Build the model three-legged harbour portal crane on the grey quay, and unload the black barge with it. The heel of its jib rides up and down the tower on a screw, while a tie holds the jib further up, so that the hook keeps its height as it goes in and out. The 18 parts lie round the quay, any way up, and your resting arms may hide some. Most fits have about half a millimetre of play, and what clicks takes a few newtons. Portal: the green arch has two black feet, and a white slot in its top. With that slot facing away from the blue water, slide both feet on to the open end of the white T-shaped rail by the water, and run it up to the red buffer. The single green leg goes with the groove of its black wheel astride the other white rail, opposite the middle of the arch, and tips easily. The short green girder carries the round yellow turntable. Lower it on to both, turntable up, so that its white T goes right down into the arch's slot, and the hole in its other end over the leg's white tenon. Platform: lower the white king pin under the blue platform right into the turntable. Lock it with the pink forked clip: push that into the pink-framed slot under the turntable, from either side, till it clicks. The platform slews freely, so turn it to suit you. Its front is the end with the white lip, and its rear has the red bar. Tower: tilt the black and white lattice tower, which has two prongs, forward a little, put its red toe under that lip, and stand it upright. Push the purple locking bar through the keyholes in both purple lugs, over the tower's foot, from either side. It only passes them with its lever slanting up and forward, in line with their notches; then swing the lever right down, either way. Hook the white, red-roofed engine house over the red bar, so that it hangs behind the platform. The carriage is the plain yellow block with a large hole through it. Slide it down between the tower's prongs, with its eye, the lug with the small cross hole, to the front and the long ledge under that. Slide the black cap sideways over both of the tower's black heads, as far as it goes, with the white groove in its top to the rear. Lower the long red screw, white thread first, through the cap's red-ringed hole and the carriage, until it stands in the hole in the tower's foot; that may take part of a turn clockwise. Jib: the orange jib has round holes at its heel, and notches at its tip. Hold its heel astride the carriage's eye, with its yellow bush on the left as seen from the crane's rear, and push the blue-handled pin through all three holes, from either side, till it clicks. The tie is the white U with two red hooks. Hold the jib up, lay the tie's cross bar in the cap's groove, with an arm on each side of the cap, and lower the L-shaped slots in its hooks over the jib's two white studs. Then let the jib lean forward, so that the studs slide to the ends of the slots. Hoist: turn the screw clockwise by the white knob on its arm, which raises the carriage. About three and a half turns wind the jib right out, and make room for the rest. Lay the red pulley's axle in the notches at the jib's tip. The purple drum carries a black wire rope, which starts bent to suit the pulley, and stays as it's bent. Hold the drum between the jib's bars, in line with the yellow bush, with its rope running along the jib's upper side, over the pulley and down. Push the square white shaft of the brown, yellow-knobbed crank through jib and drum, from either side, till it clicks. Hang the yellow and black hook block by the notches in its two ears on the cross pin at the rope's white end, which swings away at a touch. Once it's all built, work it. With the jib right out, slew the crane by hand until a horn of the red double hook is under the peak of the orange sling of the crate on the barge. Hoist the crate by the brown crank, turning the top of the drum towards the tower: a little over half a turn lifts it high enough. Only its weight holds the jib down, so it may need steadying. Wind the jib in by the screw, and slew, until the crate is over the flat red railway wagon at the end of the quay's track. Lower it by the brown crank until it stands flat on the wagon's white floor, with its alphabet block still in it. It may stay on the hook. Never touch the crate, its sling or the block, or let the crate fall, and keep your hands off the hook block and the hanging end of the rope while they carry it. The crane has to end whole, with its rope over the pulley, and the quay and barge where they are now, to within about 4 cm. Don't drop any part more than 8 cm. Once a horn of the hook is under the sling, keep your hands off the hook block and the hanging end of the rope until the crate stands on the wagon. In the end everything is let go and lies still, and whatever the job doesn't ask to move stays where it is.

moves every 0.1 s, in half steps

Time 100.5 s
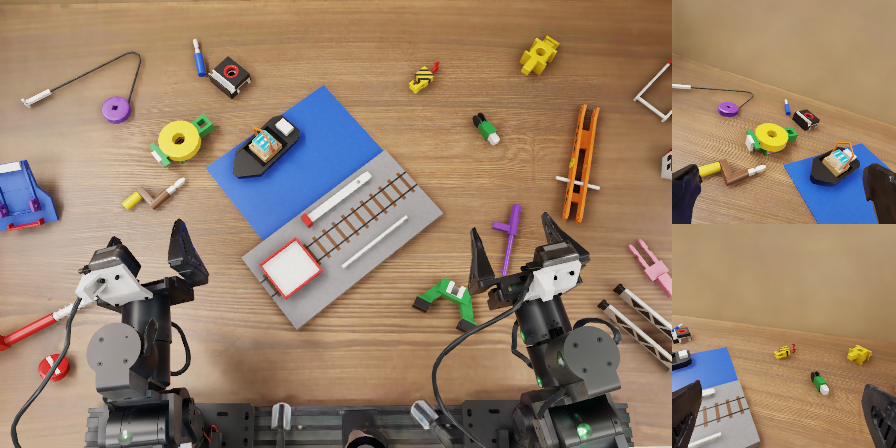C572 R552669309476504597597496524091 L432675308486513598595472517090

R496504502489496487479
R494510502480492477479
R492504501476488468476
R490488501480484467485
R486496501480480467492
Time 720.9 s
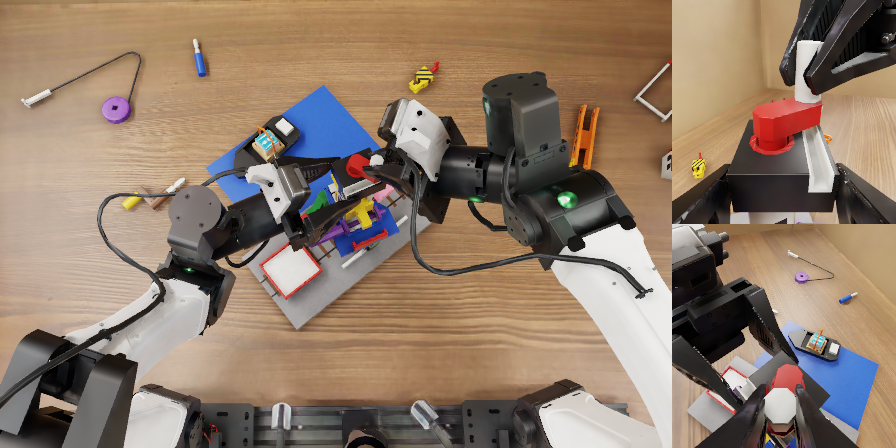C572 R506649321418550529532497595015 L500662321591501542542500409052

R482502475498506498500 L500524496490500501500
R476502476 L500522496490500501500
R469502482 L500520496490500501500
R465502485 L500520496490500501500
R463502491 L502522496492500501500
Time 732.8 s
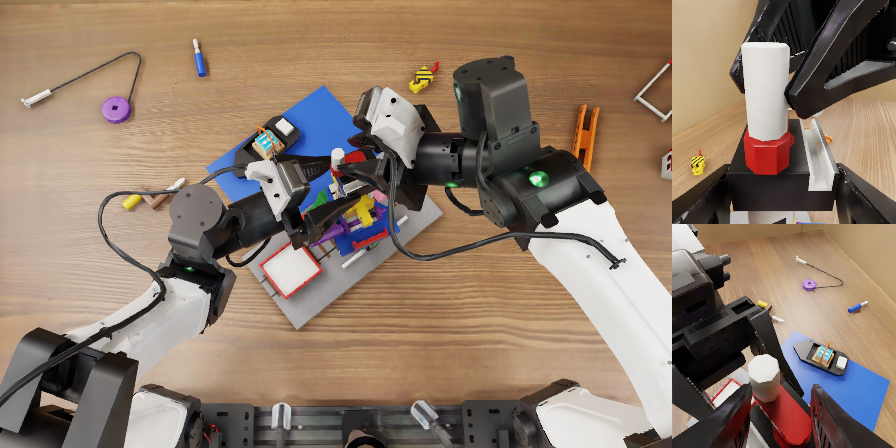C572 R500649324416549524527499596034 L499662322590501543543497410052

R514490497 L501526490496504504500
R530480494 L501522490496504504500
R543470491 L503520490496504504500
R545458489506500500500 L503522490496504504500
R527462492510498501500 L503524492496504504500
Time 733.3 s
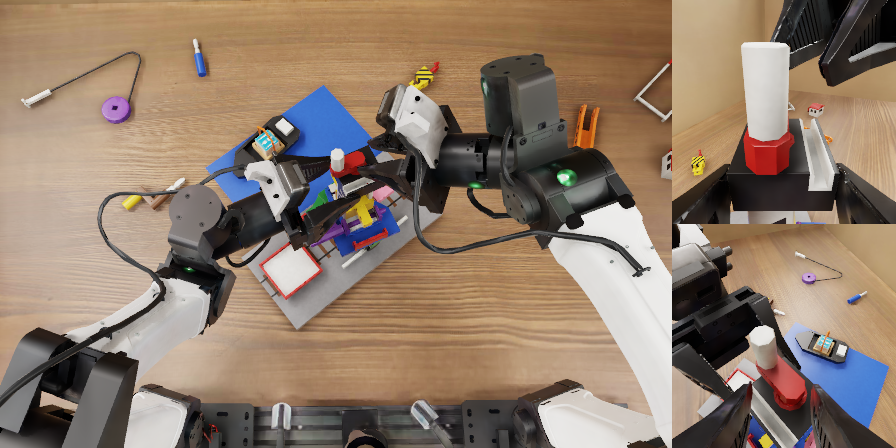C572 R506647323417550524529502596034 L499662322590501543543497410052

R525468492510496501500 L503524492496502504500
R525476492506496500500 L503522490496504504500
R529476492 L503522490496504504500
R516476495508496501500 L503522490496504504500
R523472492508496501500 L503522490496504504500
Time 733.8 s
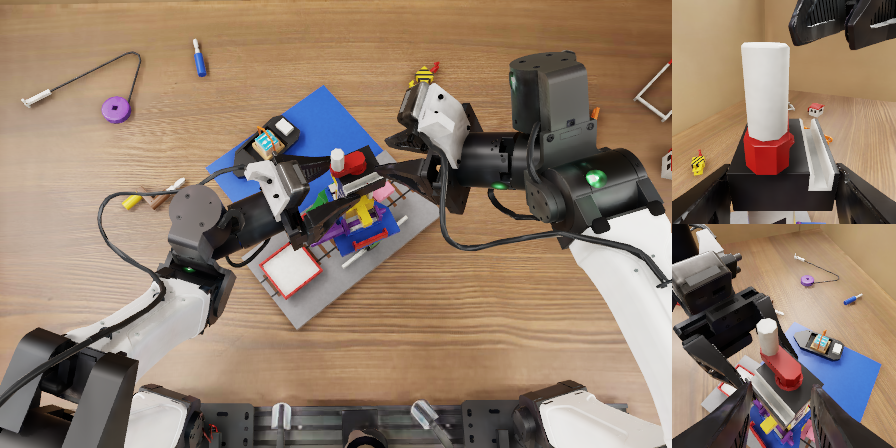C572 R510644321417550524528502596034 L499662322590501543543497410052

R533470488506498500500 L503524492496504504500
R527472492506498500500 L503524492496504504500
R512476497510496501500 L503522490496504504500
R502486498508496501500 L503520490
R504494498 L503520490496504504500
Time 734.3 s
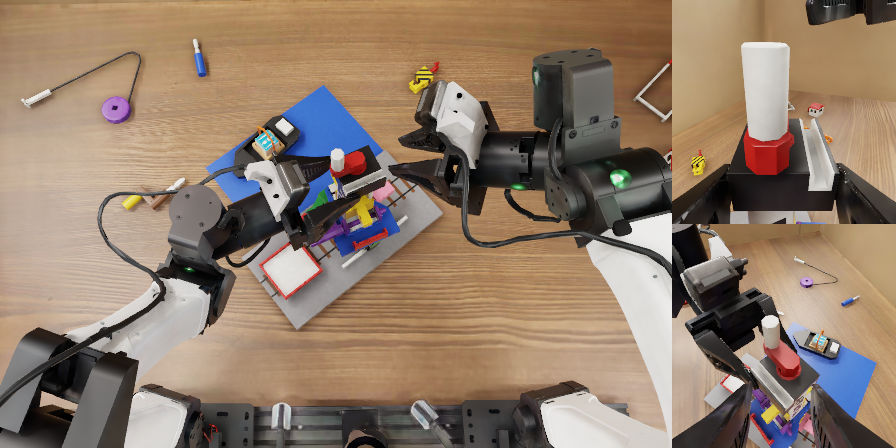C572 R514641320416549524528501596034 L499662322590501543543497410052

R504494498 L503522490496504504500
R504494498 L503522490496504504500
R502496498 L503524492496504504500
R502496500 L503524490496504504500
L503522490496504504500
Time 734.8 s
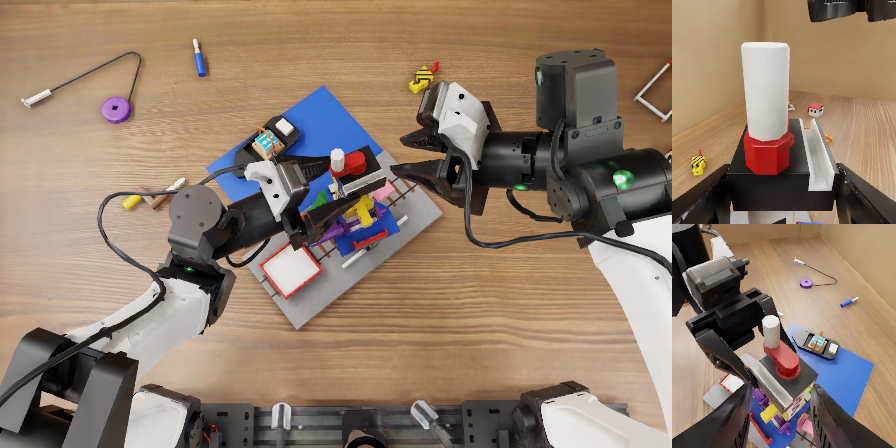C572 R514640320416549524527499596034 L499662322590501543543497410052

L503520490496504504500
L503522490496502504500
L503522492496502504500
L503524492496504504500
R500508502514498495500 L503526492496504504500
R500516502529494490500 L503524490496504504500
R500526502541492487500 L503520490496504504500
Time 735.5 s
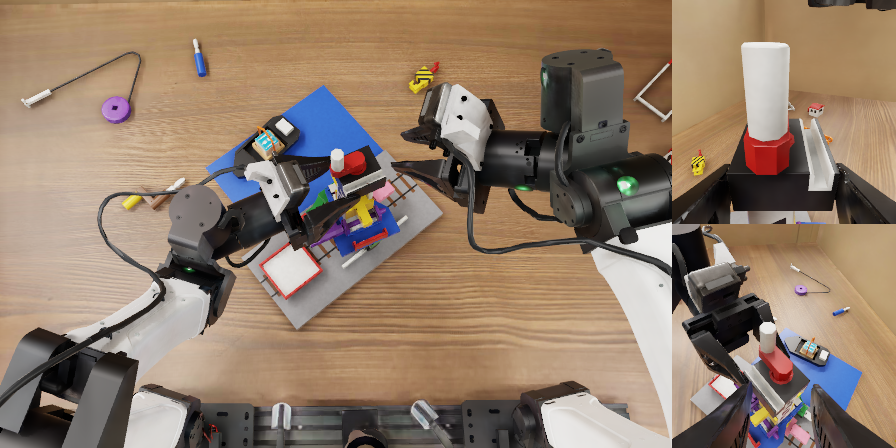C572 R514638320416546528525488596034 L499662322590501543543497410052

R500542500541494481500 L503520490
R502550502542494479500 L503522492496502504500
R500552502544494477500 L503522492496504504500
R500550502544494477500 L503522492496504504500
R500550500544496477500 L503522492496504504500
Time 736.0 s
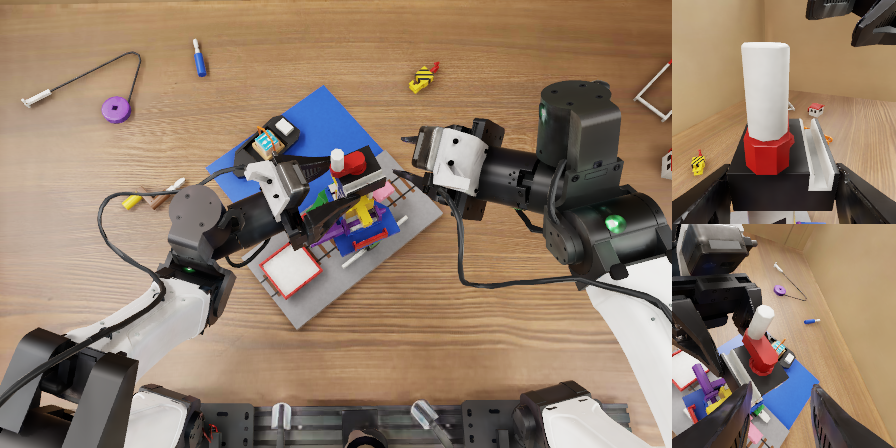C572 R515642320418543539519456588034 L499662322590501543543497410052

R502548500544496477500 L503522490496504504500
R502550500544498477500 L503522490496504504500
R502550500544498477500 L503522490496504504500
R504550498544500475500 L503522492496502504500
R506548498544502475500 L503522490496504504500
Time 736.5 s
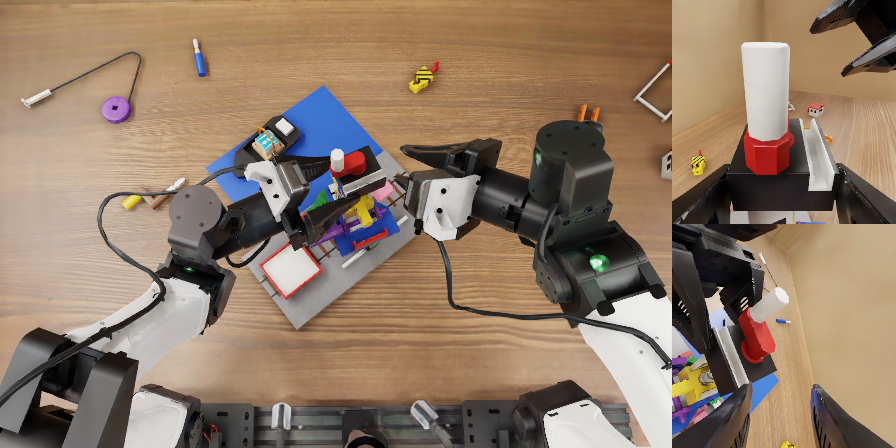C572 R515646319421536549510428568034 L499662322590501543543497410052

R506548496544502475500 L503522492496504504500
R508558497542504475500 L503524492496504504500
R508566497542504475500 L503522490496504504500
R508588497540506475500 L503520490496504504500
R510598497538506477500 L503520490496504504500
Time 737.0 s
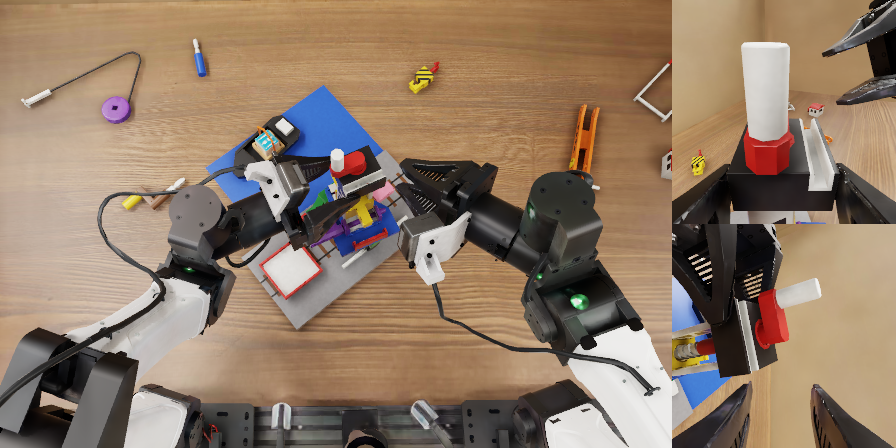C572 R516652318424525560500408539034 L499662322590501543543497410052

R508592497523506480500 L503524492496504504500
R511582493515506483500 L503524492496504504500
R509568489513506487500 L503522492496504504500
R509566487511506487500 L503520490496504504500
R509560487507506488500 L503520490496504504500
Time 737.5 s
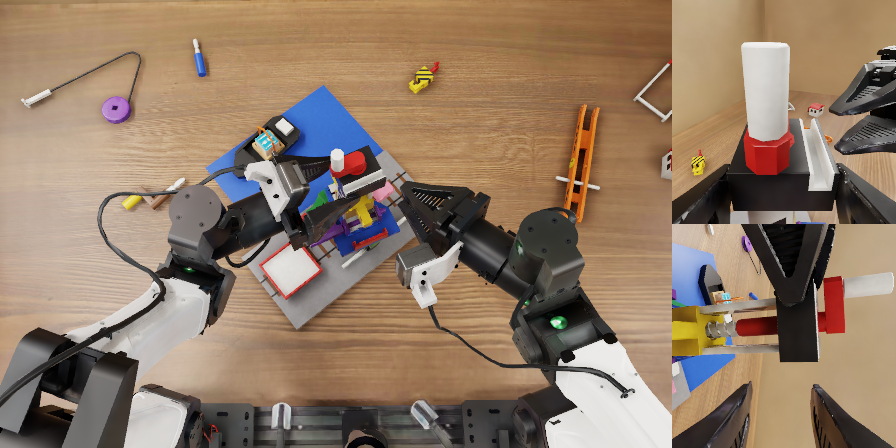C572 R517663316426522564493404526034 L499662322590501543543497410052

R509552491507506490500 L503522490496504504500
R507546490505506492500 L503522492496504504500
R505544490502506494500 L503524492496502504500
R505544492500506494500 L503522490496504504500
R507544492500506494500 L503522490496504504500
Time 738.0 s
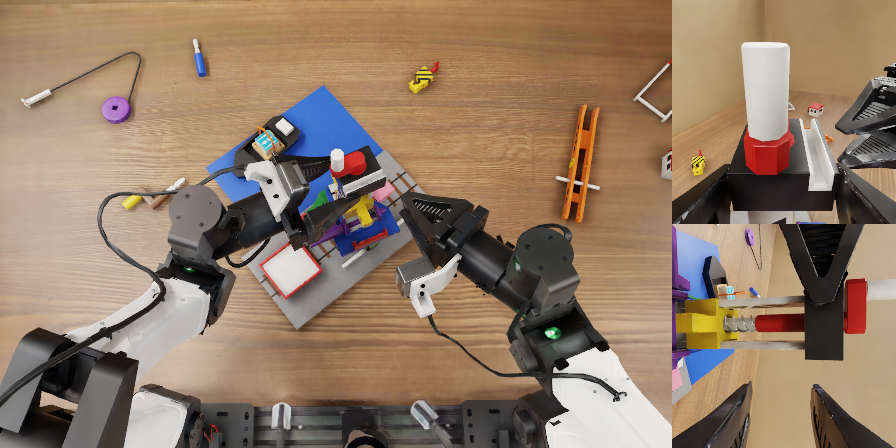C572 R518667314427520566491402520034 L499662322590501543543497410052

R507544492500504494500 L503522492496504504500
R505540492498504494500 L503524492496502504500
R504536494496504496500 L503522490496504504500
R502532496494504496500 L503522490496504504500
R502532496494504496500 L503522492496504504500
